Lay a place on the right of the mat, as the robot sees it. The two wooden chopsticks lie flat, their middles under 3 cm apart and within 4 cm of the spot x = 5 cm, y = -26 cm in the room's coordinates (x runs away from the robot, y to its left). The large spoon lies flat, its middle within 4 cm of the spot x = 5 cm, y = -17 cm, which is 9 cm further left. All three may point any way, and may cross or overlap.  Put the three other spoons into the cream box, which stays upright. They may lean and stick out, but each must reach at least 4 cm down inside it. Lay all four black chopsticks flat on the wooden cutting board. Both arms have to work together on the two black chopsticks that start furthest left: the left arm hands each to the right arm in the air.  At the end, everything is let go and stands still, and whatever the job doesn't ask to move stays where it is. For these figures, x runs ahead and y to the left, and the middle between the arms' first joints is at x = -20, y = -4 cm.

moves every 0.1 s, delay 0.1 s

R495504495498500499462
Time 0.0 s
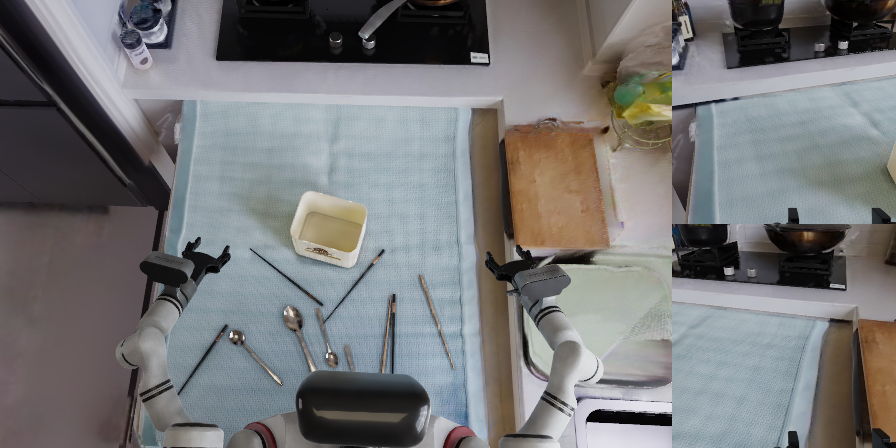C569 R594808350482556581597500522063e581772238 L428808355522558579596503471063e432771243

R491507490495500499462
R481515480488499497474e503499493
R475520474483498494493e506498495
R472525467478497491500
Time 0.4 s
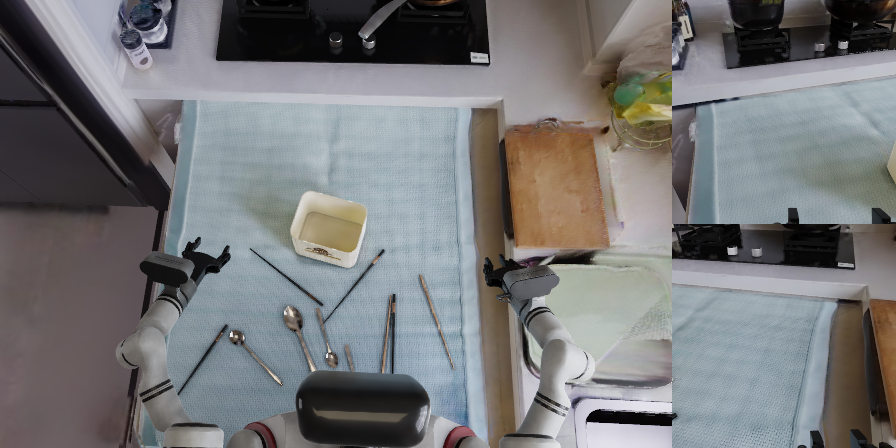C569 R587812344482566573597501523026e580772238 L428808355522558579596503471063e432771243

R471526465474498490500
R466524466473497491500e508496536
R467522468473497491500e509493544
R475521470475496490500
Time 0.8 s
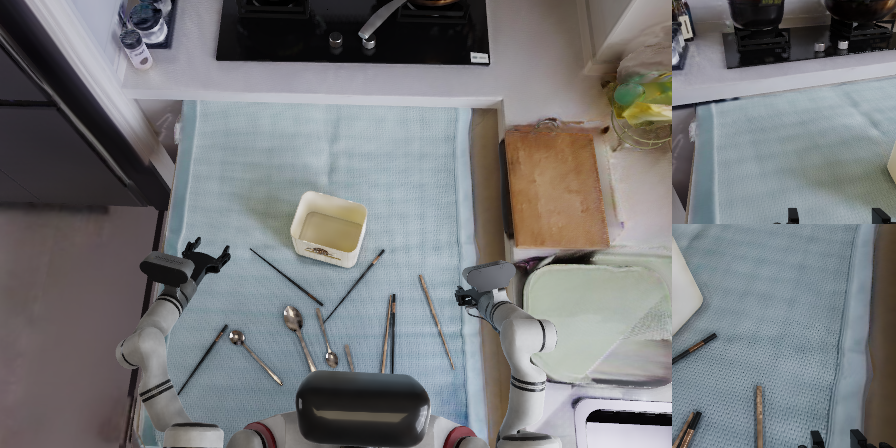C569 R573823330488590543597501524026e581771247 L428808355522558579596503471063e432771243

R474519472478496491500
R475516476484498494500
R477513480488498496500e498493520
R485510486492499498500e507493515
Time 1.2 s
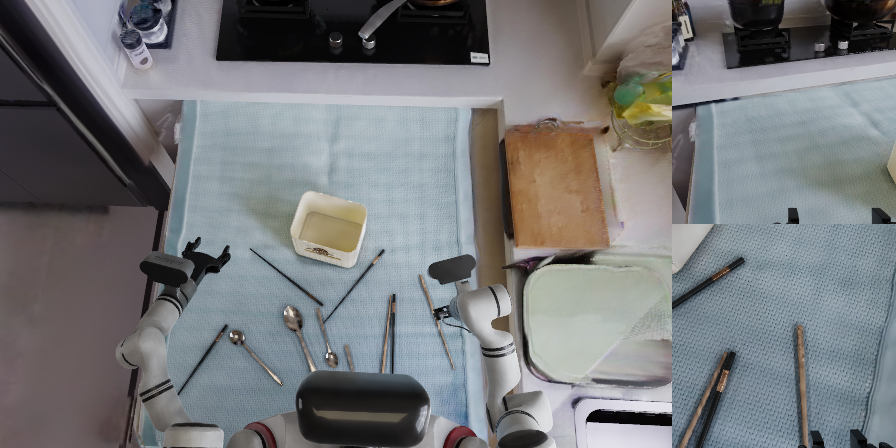C569 R562831319496599515596500527026e579769261 L428808355522558579596503471063e432771243

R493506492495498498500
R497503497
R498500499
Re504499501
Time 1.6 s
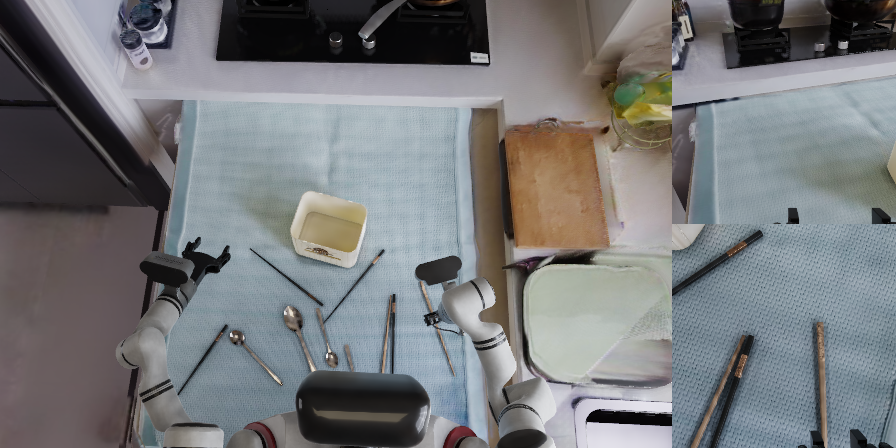C569 R559833316497600508596500529026e580767265 L428808355522558579596503471063e432771243

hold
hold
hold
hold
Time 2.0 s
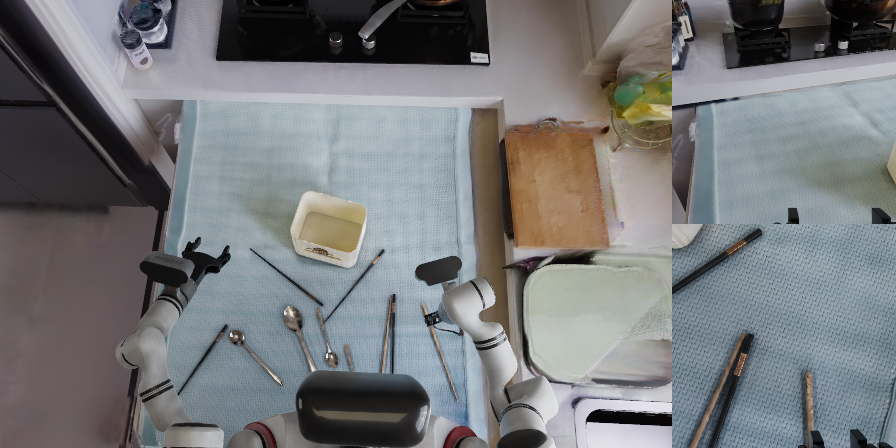C569 R559833316498600508596500529026e581767265 L428808355522558579596503471063e432771243

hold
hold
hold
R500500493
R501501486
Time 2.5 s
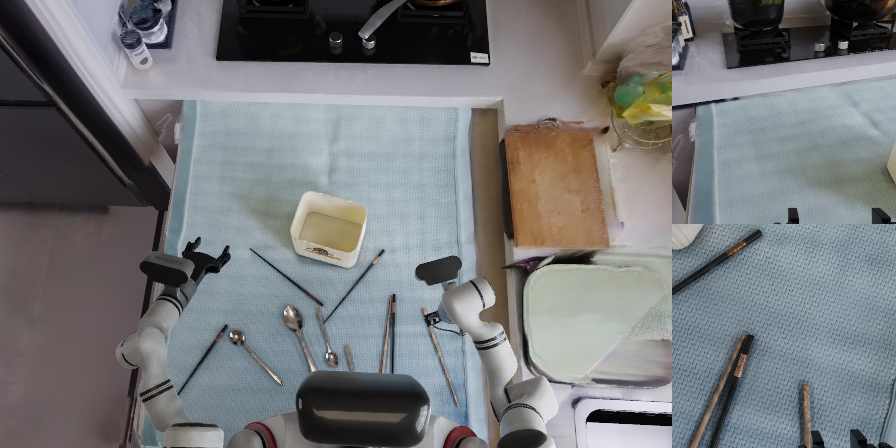C569 R559833316497600508596500529026e581767264 L428808355522558579596503471063e432771243

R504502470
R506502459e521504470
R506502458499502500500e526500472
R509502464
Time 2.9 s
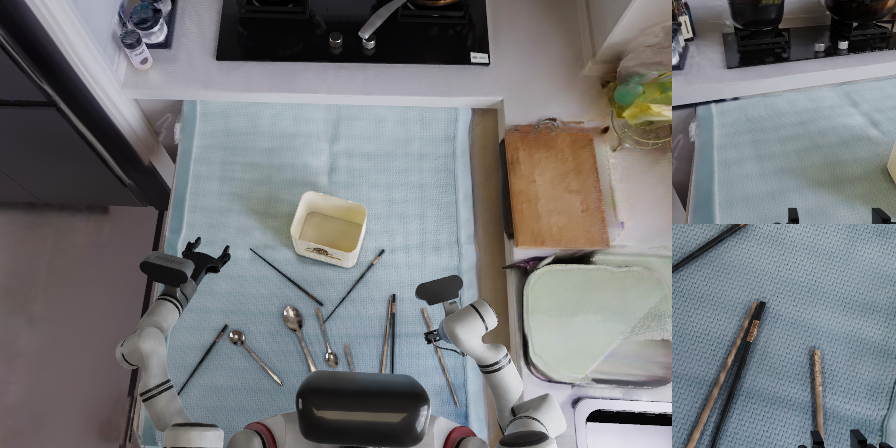C569 R559833304497600509596500528026e584769256 L428808355522558579596503471063e432771243

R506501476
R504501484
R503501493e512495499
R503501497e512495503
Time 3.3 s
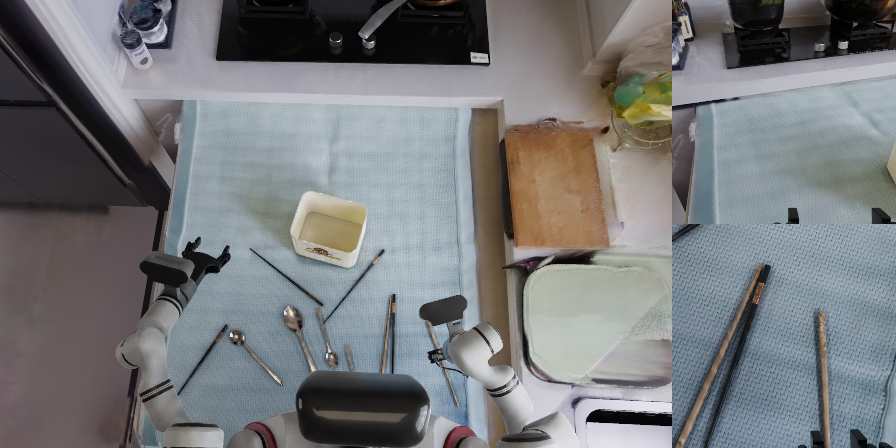C569 R560833295497600508596500528026e589769248 L428808355522558579596503471063e432771243

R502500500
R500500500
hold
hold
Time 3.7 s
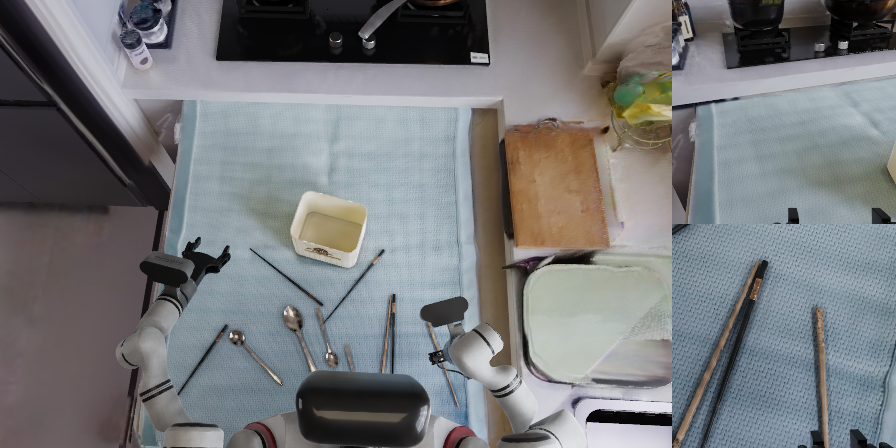C569 R560834295498600508596500528026e591768249 L428808355522558579596503471063e432771243

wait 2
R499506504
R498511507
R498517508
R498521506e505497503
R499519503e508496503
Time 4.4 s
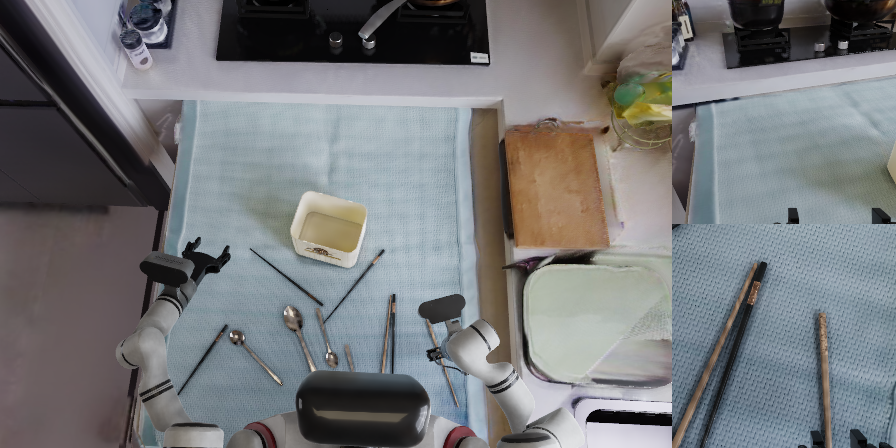C569 R559839297497600508596500528026e591768250 L428808355522558579596503471063e432771243

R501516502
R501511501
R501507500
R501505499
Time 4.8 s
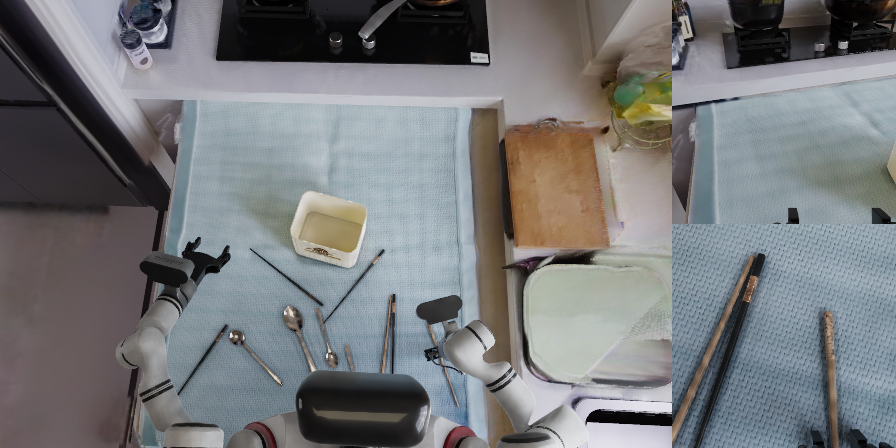C569 R559845298497600508596500528026e592767250 L428808355522558579596503471063e432771243

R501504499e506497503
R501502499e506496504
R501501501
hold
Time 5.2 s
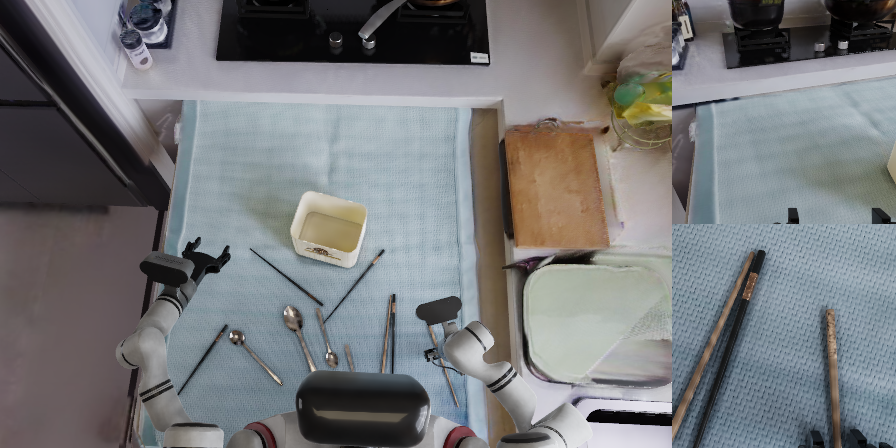C569 R559846298497600508596500528026e594767250 L428808355522558579596503471063e432771243

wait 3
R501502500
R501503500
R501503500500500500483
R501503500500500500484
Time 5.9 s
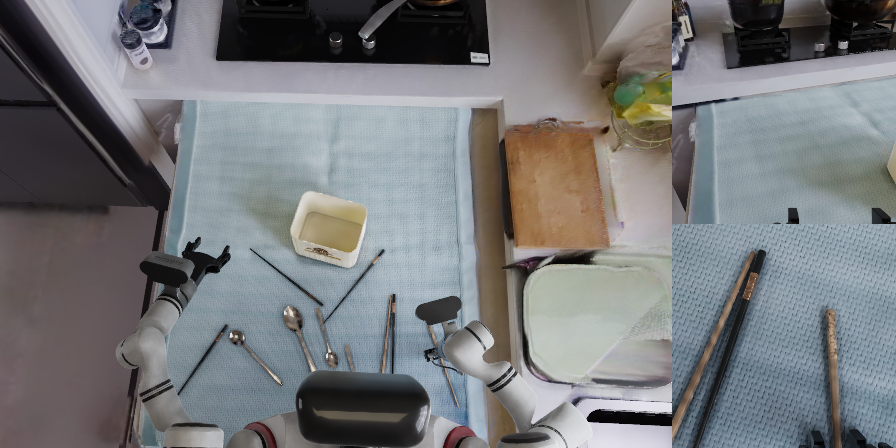C569 R559846298497600508596501528022e594767251 L428808355522558579596503471063e432771243

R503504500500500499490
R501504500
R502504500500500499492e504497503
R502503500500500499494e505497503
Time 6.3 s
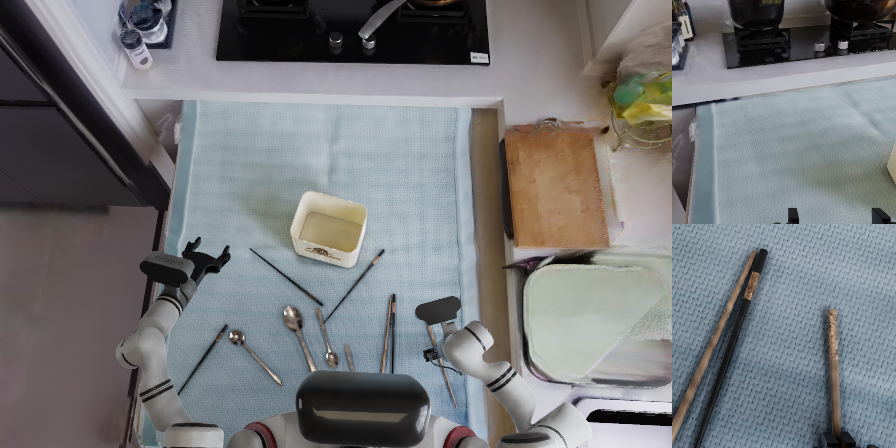C569 R559847298497600508596501528006e594767251 L428808355522558579596503471063e432771243

R503503500500500499495
R503502499500500499495
R503501500500500499495
R503501500
R503501499
R503502500
R503501500
R503501500
R503501500
R503501500
R503501499
R503501499
R503501500
R503494500 L503502499497496499462
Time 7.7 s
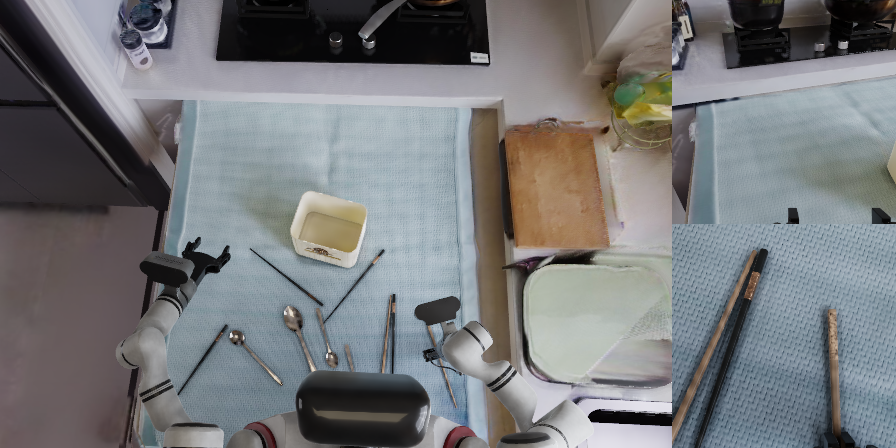C569 R559847298497600508596500528005e594766251 L428808355522558579596503471063e433771243

R503487500 L506504498495493498462
R504476505501506500496 L513506498490487496475
R507469508500511501496 L514509497486481495493e514503512
R514479514500515500496 L518508498484478495500e514501523
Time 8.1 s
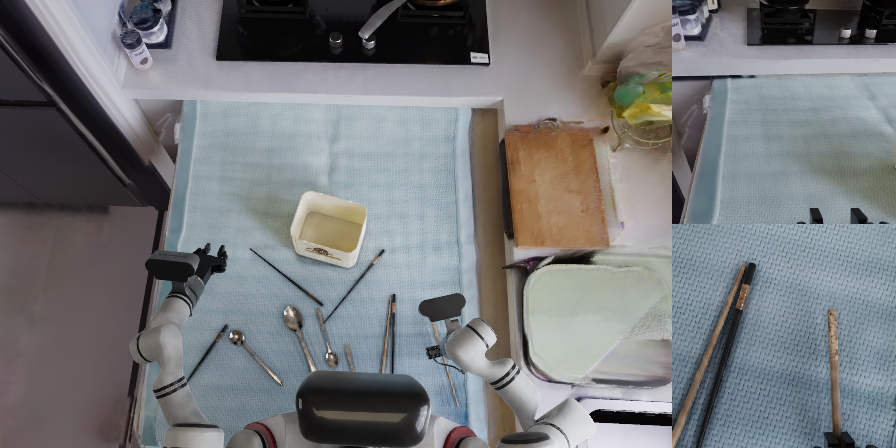C569 R561840299498600509598500521005e595765253 L430810354512566574599495488027e438772246

R517493517500517500496 L515509496481475495500
R514508514500514500496 L516507497481475494500
R509516510500511500496 L518506498481475493500e490486551
R504518505500506500496 L516506497481475493500e476479553
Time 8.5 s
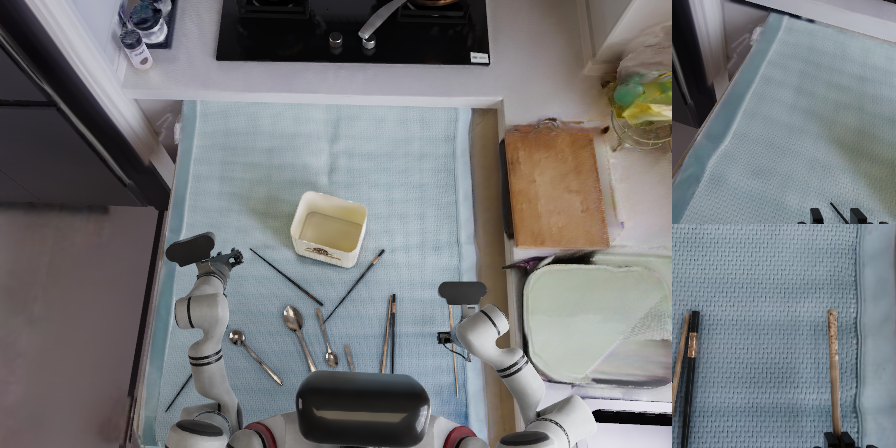C569 R567839305500600509600500500005e595765255 L437815351495584554595487529026e445770261

R501517502 L510504498481477496500
R499513500 L514505498481475495500
R499509500 L519505498481475493500
R500504500500500500514 L528510496485481494500
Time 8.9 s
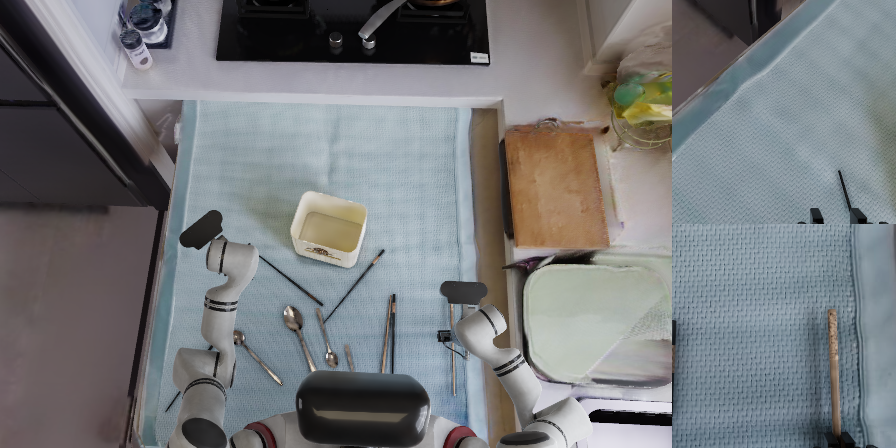C569 R568845306501600509600500497005e594766254 L442819348487596523574494566026e443761281

R500501499500500500508 L539515495490486496500e515481522
R499500499500500500505 L547522492495494498500e515495507
L546524492
Re505497502 L542522491
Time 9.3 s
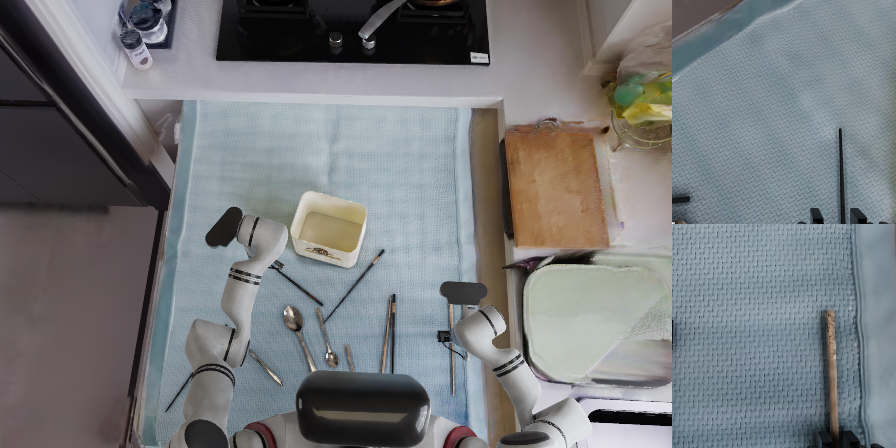C569 R568845306501600509600500496013e593766254 L457826345489599509561500579026e450755289

Re505497502 L534518492
L522512496e503499501
L515508496e497497503
L505503500
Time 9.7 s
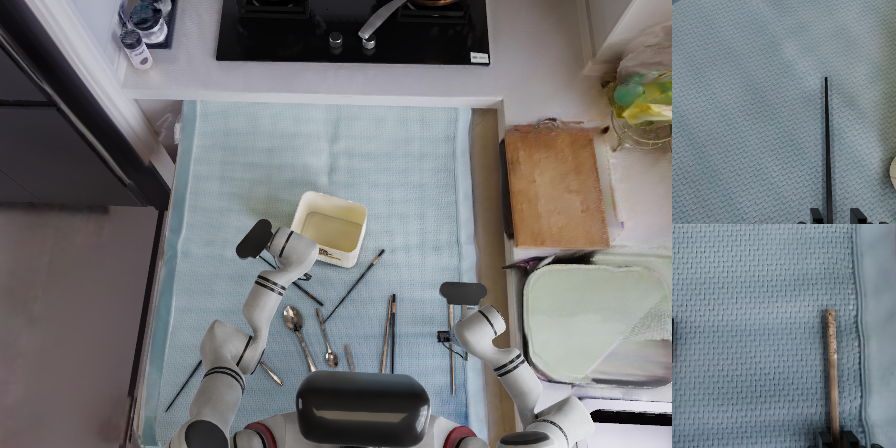C569 R568845306501600509600500497013e594765254 L470833342489599509562500579026e455756287

hold
hold
hold
hold
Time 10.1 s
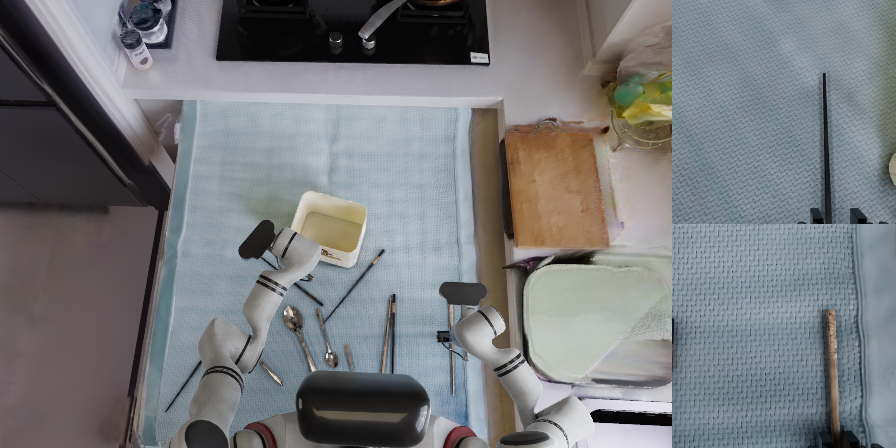C569 R568845306501600509600500497013e594765255 L470834341489599509562500578026e455756288

R500493500 L498505505
R500486500 L495510509501500501500
R498474504502500500500 L494515509502500502500
R495465506504500500500 L495520508502501503500e497495505
R492467509505499500500 L498519504e496494506
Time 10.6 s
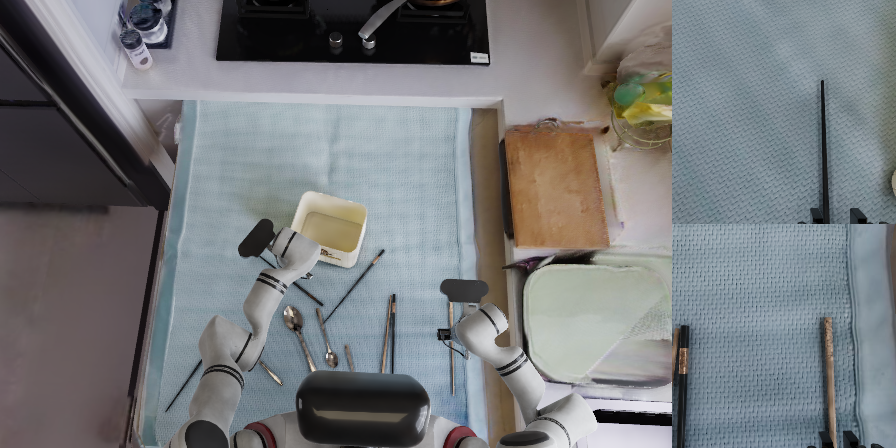C569 R567837307500599511600500496013e595764256 L469839344487599510562500579026e455755289

R491473510505499500500 L499515503
R492482509504500500500 L500510502
R494488506 L501507500
R497495502 L502504500e495496504
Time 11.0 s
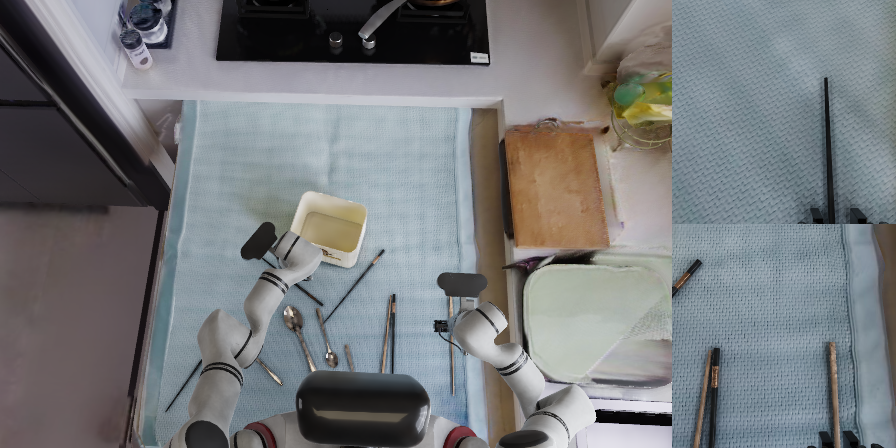C569 R563828311500599517600500497013e595764260 L468844345486598511562500578026e455753290

R499498501 L501504499e493495505
L499501501
hold
hold
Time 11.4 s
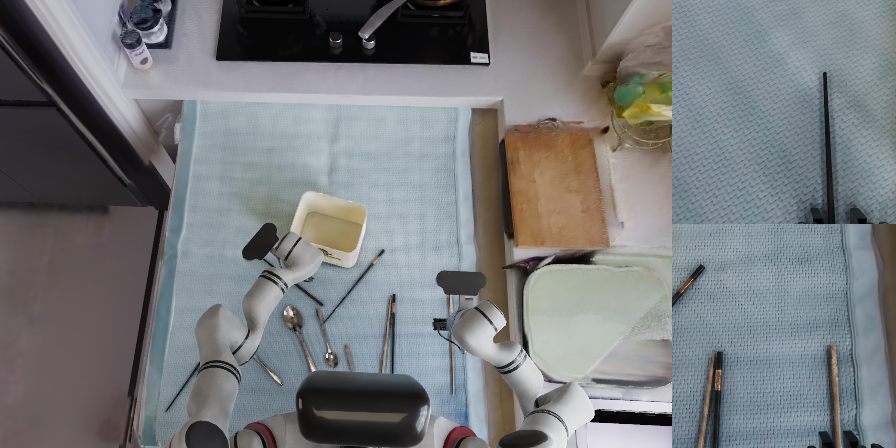C569 R563827311500598517600500497013e594764261 L469845345486599511563500578026e453752292

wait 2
L499502501
L499503501
L499503501500500500483
L499503500500500500483
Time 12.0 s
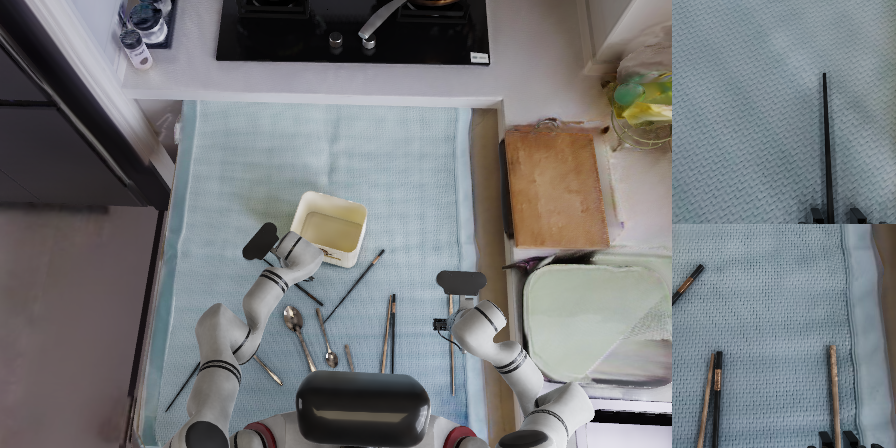C569 R563827311500598517600500497013e594764261 L469845345486598511563500578023e454752292

L499503499500500500490
L500503499e495497502
L501502499500500500493e495497503
L501502499500500499493
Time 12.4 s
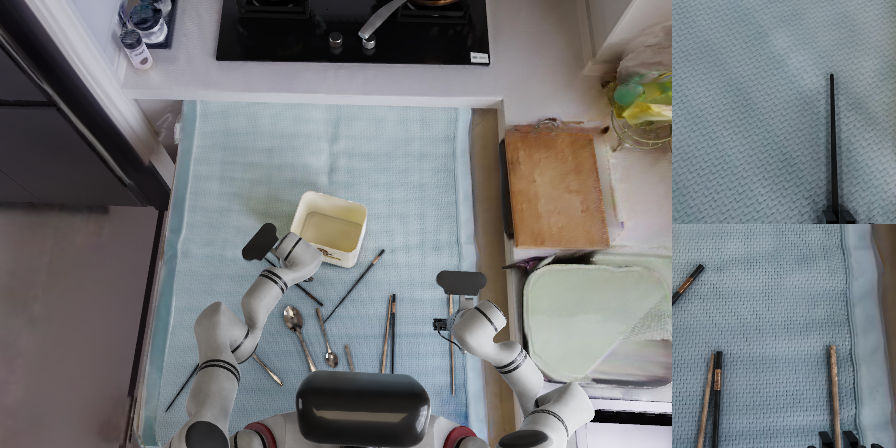C569 R563827311500599517600500497013e594764261 L468846345486598511562500578006e453751292

L502502500
L502502500
L501502500
L501502500
L502502500
L502502500
L501502500
L501502500
L502502500
L502502500
L502502500
L501502500
L501502500
L502494496
L502487492
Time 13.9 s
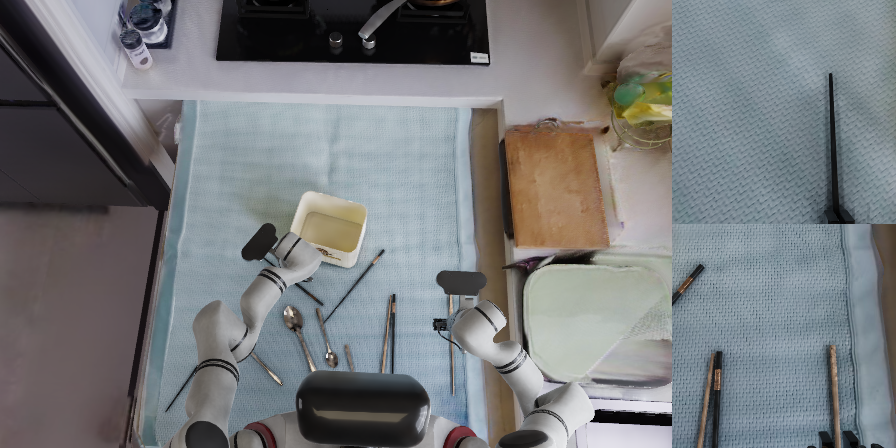C569 R563827311500599517600500497013e594764261 L468846345487599511562500578005e452751292

L504477479
L508471468
L514477465499515501497
L514486469499529501497e479505491
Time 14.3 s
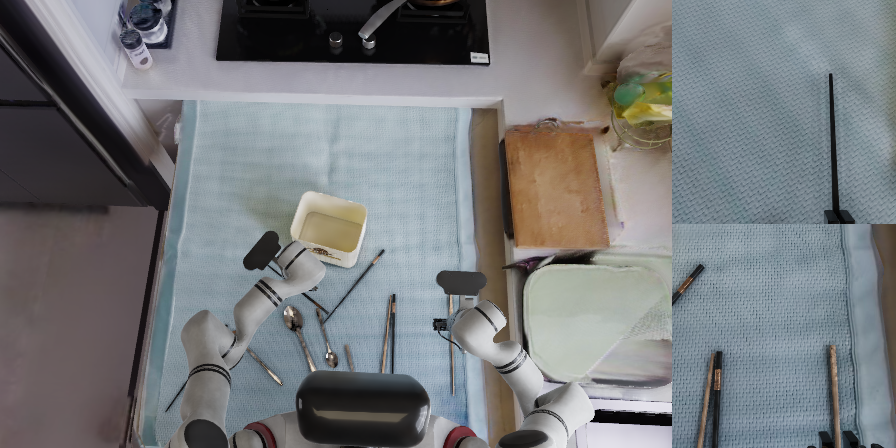C569 R563827311500599517600500497013e594764261 L472836336488599512566499575005e446755289

L515493472499533500497e478501494
L513495475500533501497
L514496478500533501497
L515497479499534500497
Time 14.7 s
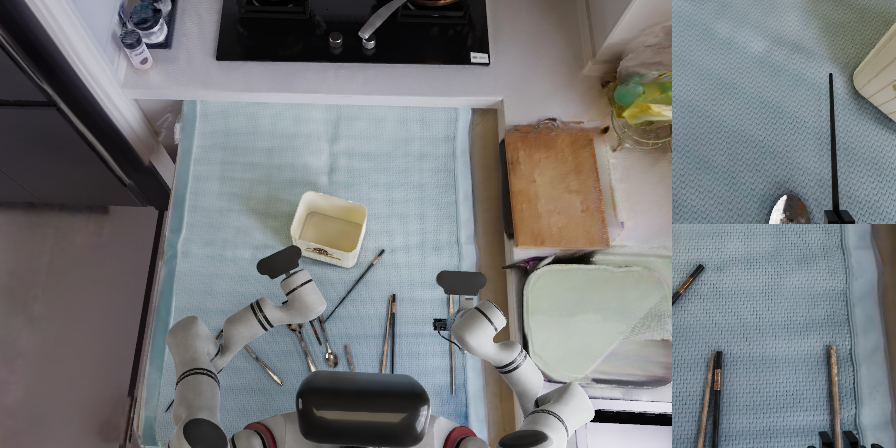C569 R563827311500599517600500497013e594764261 L479832326494598517593500536005e438756286

L516498482500534500497
L517498484500533500497
R496499501502496501500 L519497487500533500497
R493498502503492502500 L519496490500533500497
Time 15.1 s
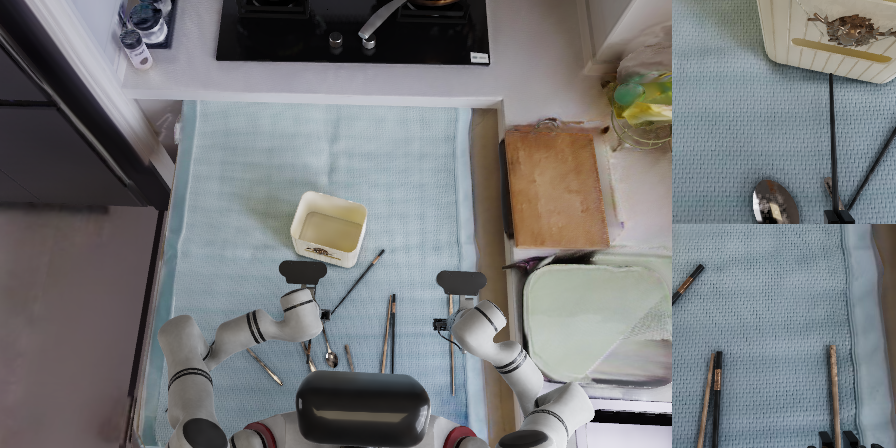C569 R563826311500598518600500498013e595763260 L486832318502599517599500486005e434754287

R489496503506484505500 L521495493500534499497
R486494504509477507500 L522495496500534499497
R485494503510473509513 L523495499500533500497
R485494504511470510513 L523495501500533500497
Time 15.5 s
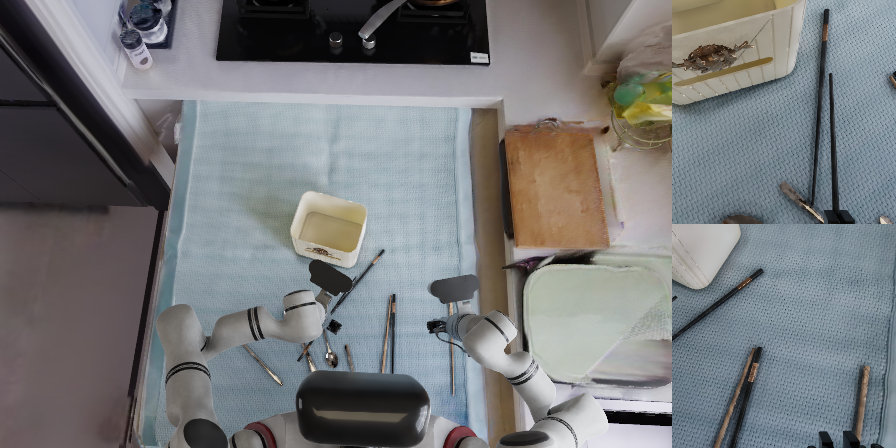C569 R557824313486596526596507527015e600762255 L494830315511599514580500440005e434750291

R487493504511470510509 L524495503500533500497e513491512
R488494504511471510500 L524495505500533500497e516491511
R488494504511471510500 L527494506500533499497
R487493504511471511500 L527494508500533499497
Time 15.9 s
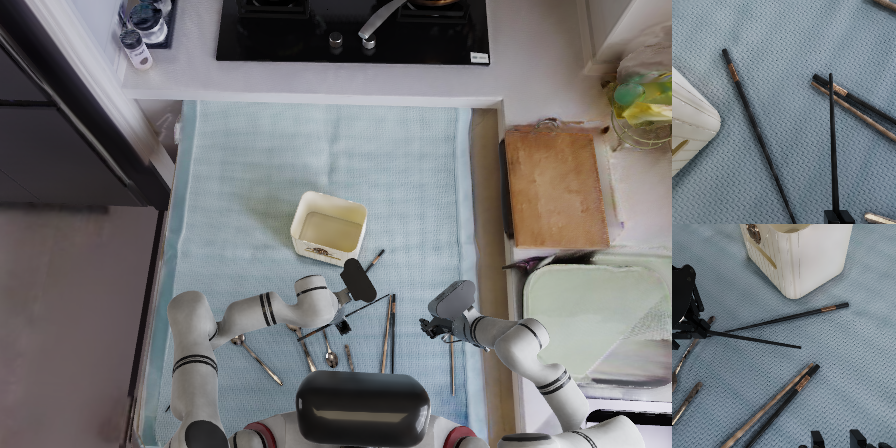C569 R550822315460587529571510570025e610756247 L503829316515599507540500408005e440745296

R486492504510473510500 L526494510500531499497
R486492505508475509500 L526494510500528499497
R486493505507479508500 L523494509500522500497
R487493504505484507500 L521495507500518500497
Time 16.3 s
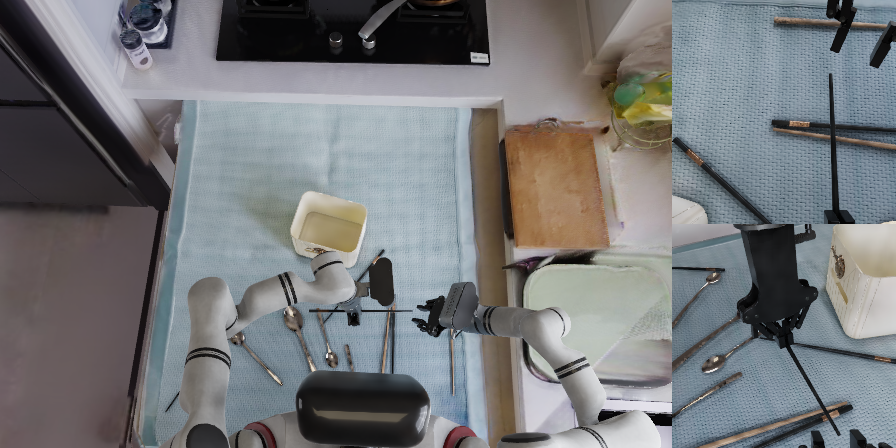C569 R544819316439577520536503593025e614751250 L513827320517599500497500400005e449739300

R489495501503488505500 L516496505500513500497
R491496502502493503500 L512497503499508499497
R496498501501497501500 L506498501499505499497
L503499500
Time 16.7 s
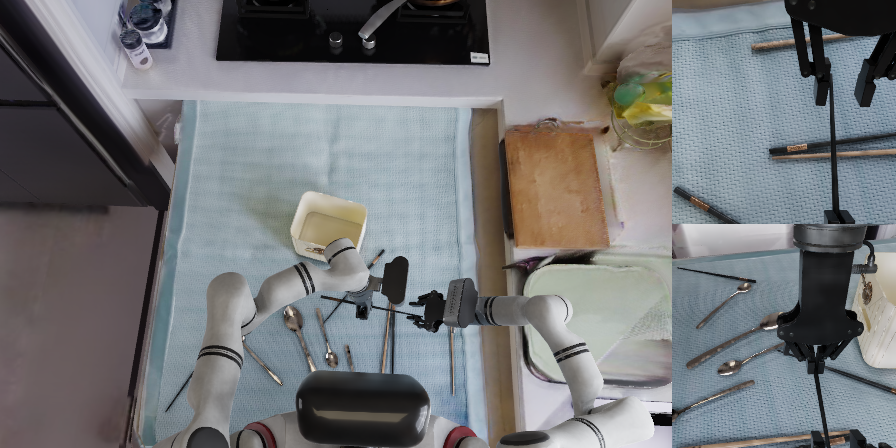C569 R540818317432572514521500598025e612752255 L518826322517598497480500402005e457737302

L502500499
L502499498
L502499498
hold
